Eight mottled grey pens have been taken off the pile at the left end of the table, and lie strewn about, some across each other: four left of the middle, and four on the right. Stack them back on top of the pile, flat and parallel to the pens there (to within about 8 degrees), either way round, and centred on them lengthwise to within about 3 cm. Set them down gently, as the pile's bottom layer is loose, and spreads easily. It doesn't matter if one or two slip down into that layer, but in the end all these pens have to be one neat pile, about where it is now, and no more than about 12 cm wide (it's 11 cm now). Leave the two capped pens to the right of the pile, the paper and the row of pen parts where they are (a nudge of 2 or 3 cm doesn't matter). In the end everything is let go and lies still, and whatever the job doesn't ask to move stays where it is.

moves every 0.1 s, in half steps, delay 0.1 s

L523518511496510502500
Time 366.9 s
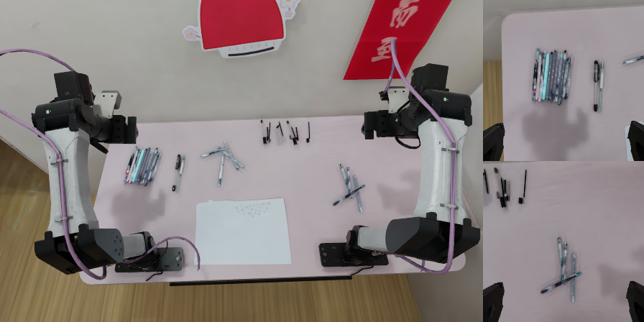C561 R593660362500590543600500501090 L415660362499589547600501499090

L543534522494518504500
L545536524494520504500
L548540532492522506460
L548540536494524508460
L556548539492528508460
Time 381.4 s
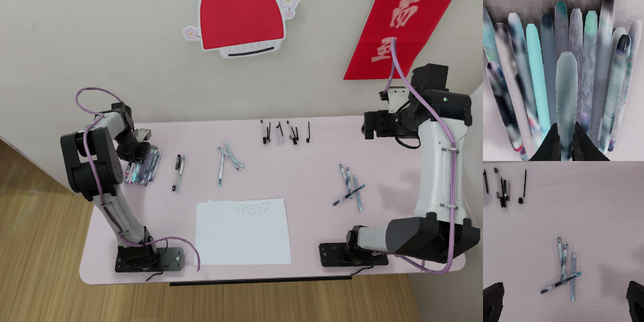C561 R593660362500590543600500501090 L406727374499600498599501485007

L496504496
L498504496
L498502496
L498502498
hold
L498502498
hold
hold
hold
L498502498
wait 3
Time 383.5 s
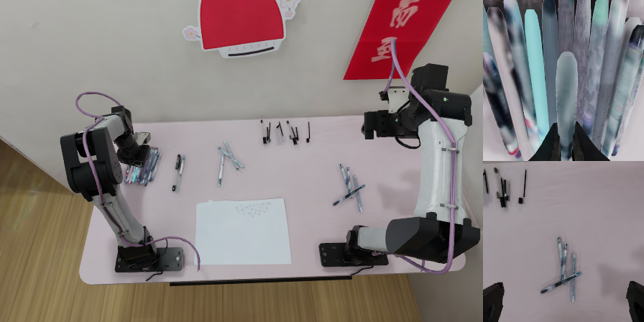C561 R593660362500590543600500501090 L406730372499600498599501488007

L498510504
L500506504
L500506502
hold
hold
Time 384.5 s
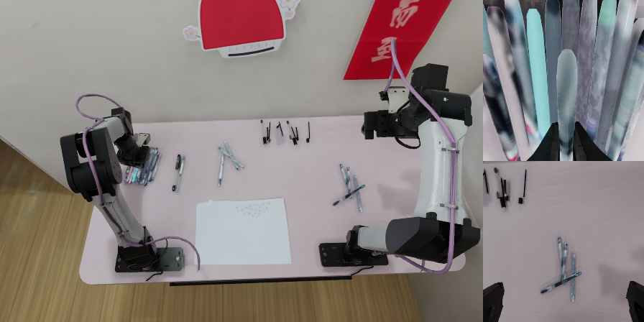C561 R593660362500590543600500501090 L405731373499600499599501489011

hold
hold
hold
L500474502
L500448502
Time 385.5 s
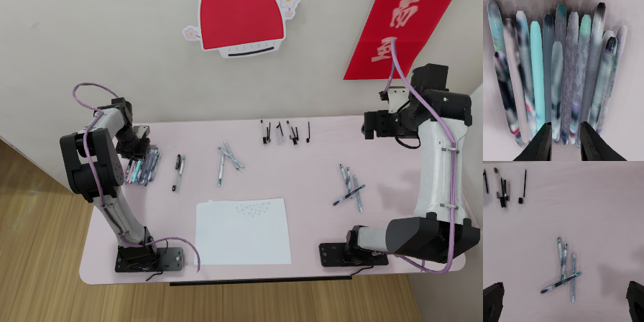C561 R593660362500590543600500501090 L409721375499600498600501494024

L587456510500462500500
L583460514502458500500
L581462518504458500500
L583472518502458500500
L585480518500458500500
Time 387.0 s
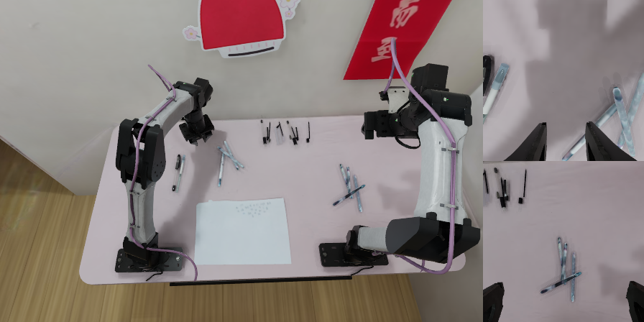C561 R593660362500590543600500501090 L462715388500600499588501547027

L563520509496460502500
L552522505496460502500
L542524504496462502500
L528526499498468502500
L520524499498472502500
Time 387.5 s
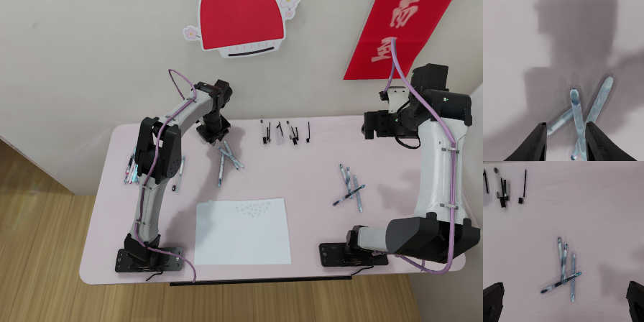C561 R593660362500590543600500501090 L474721391500600498577502564027

L514520501500478500500
L512520503500482500500
L510520501502486500500
L508520500502488502500
L508522498500490502500
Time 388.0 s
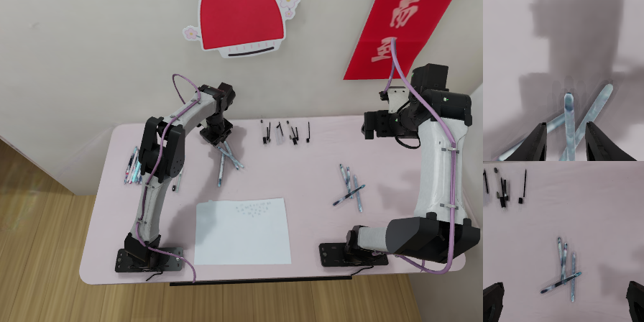C561 R593660362500590543600500501090 L476724392500600498570502572027

L506518496500494502500
L504520496
L502520494
L502516494
L502514494
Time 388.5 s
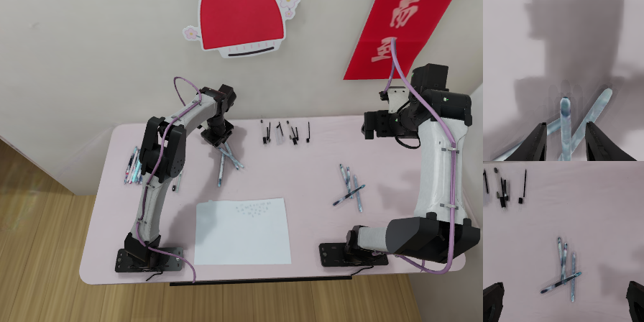C561 R593660362500590543600500501090 L477726392500600499568501573027

L502512494
L502512494
L500510494
L498506496
L498502498
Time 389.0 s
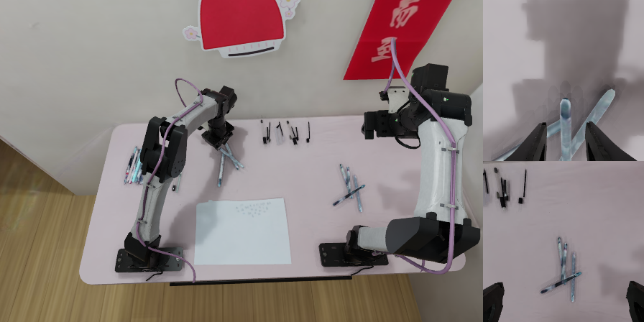C561 R593660362500590543600500501090 L477727391500600498568501573027

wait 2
L502504496
L506508492
L509510489
L509510489
L510508491
L508508494
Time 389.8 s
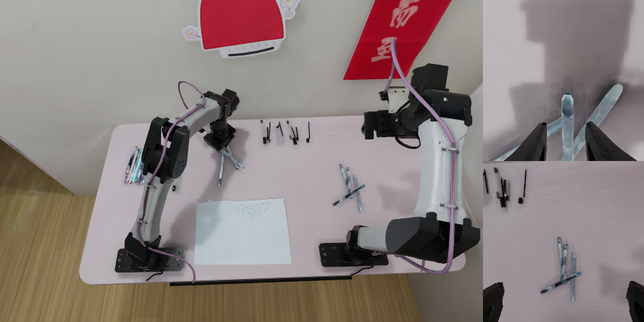C561 R593660362500590543600500501090 L479729389499600497568502573027

L510506493
L510504495
L508502496
L506502496
L502502498
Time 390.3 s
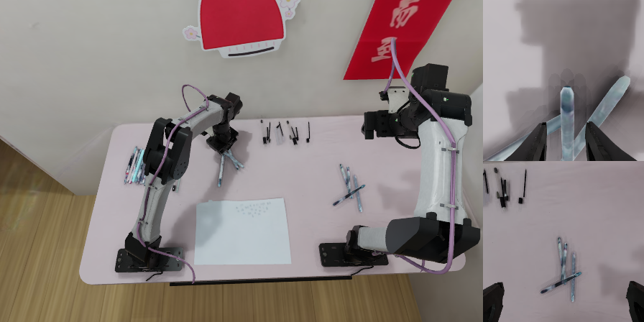C561 R593660362500590543600500501090 L481731388499600497568502573027

L500502500
L500502502
hold
L498500500
hold
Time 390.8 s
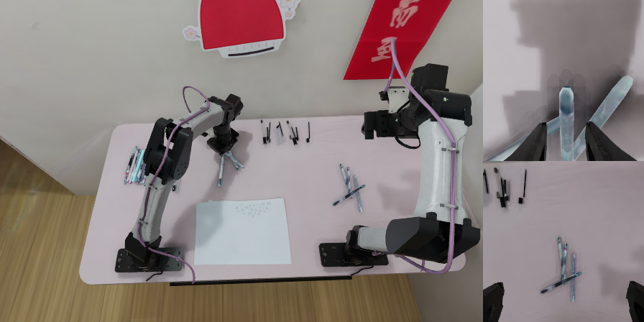C561 R593660362500590543600500501090 L481732388500600498568502574027

hold
hold
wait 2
L498498500500500502480
L498498500500500502480
L502498504502500500490
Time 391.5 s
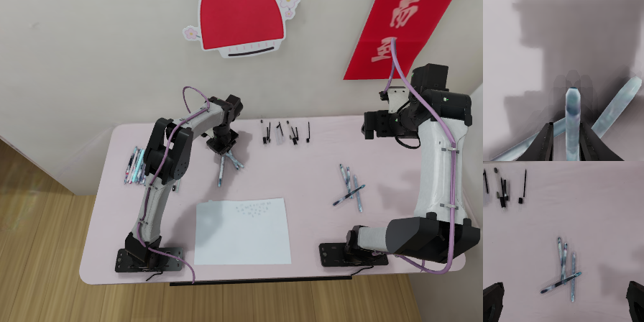C561 R593660362500590543600500501090 L480732387498600497568504574013

L504500504
L502500504
L502498504
L502476504
L502454504
L488428503502508498500
L474400503502516498500
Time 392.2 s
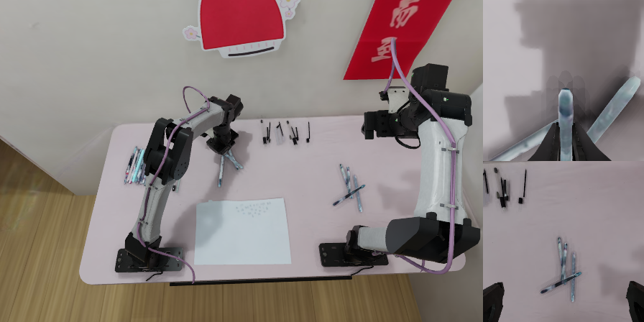C561 R593660362500590543600500501090 L480732387498600497568504574008

L448400503504524498500
L426404502504530496500
L418420502504528496500
L410444495502530498500
L411460491500534500500
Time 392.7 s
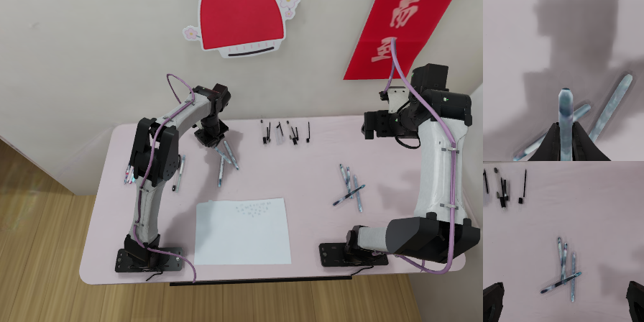C561 R593660362500590543600500501090 L470720387499600497576503565008

L421464490502534500500
L420462498506534498500
L416460502508536496500
L420462506508534496500
L418466508510534495500
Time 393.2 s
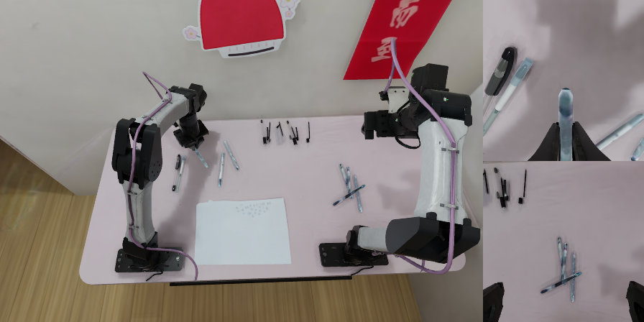C561 R593660362500590543600500501090 L453718384498600493585505552008

L418470506510536495500
L424472504510536497500
L420472508510536497500
L418474510510538497500
L422476508510536497500
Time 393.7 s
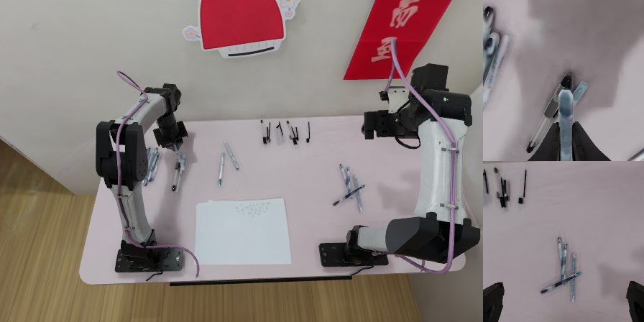C561 R593660362500590543600500501090 L437718383499600493593504538008

L418478506510536497500
L416480506512536497500
L420480508512534497500
L418484508512536499500
L418490510512538499500
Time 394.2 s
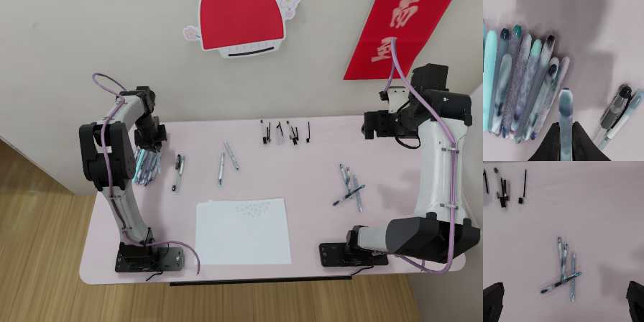C561 R593660362500590543600500501090 L420719382500600493597502522008

L424492508510536499500
L430502510510536499500
L440510509510536499500
L450516509508536500500
L462522510506530500500
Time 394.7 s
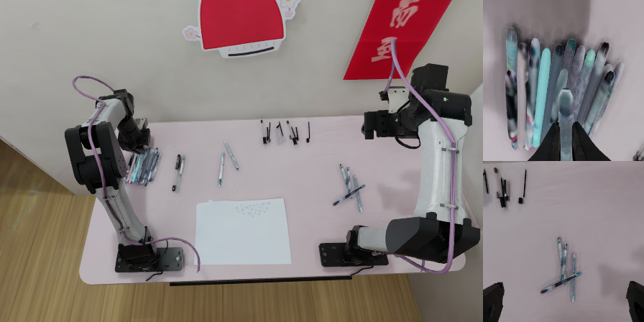C561 R593660362500590543600500501090 L407721381500600495600501505008

L473524511506526500500
L483526511504520498500
L486522509504516498500
L489518511504512498500
L491516511504510498500
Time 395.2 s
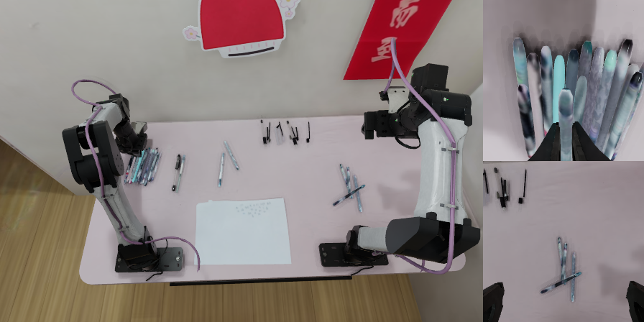C561 R593660362500590543600500501090 L403726381499600496600501493008

L491518511504508498500
L492514508504506498500
L492510508504504498500
L492508508
L494506508
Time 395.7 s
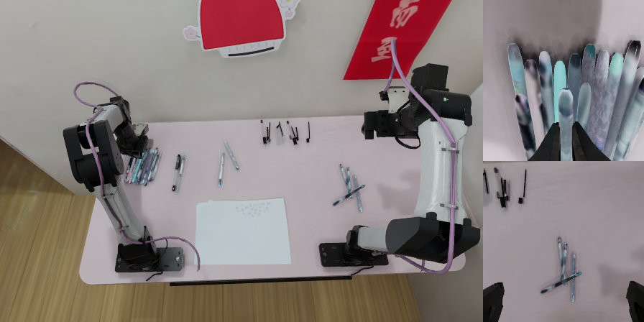C561 R593660362500590543600500501090 L403728381499600497599501489008

L494506506
L494504506
L494504506
L494502506
L494502506
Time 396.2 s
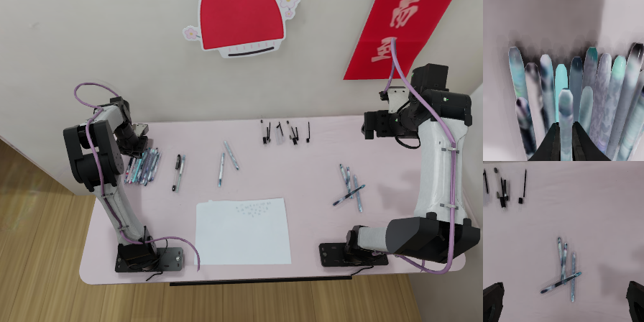C561 R593660362500590543600500501090 L402729382499600497599501489008

L496500506
L496500506
L496500506
L496498506
L498498506
L498498506
L498498506
L498498506
L498498506
L498498504
L500498504
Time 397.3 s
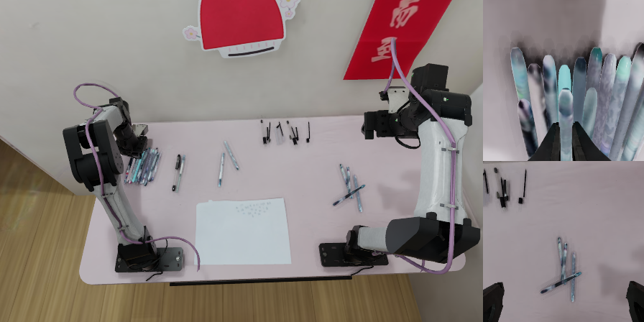C561 R593660362500590543600500501090 L402730382499600497599501489008

L500496506
L502496506
L502496504
L502496504
L502496506
L502496504
L502496504
L502496506
L502496504
L502496504
L502496504
L502496504
L500502506
L500508506
L500510506
L500510504
L500508502
